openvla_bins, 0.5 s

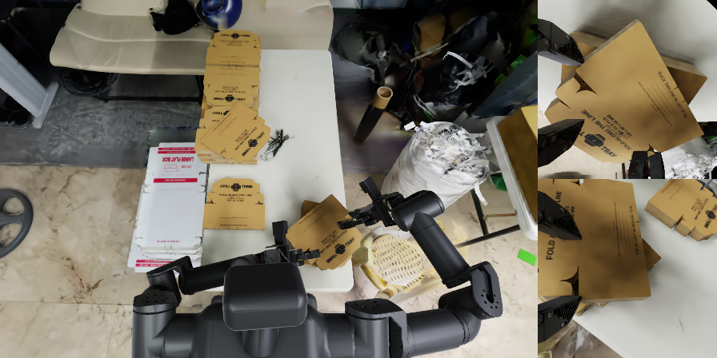R 294 156 1163, -52 28 81, 71 -39 59, 76. L 146 275 1112, 55 9 83, 82 -22 -52, 74. Camera 1241, 1 -39 -92

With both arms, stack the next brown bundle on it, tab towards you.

128 128 128 127 128 128 165 128 128 128 128 128 128 165
